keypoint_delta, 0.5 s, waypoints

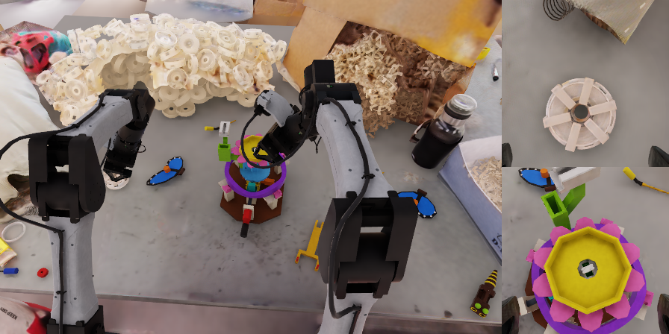R 42 542 488, -55 77 34, 53 0 85, 93. L -365 688 530, -49 87 -1, -2 0 100, 89. Camera 761, 0 80 61, 100 0 0

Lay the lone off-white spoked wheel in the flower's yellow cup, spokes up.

R500501500498500495502501503 L492515504502500507499502498
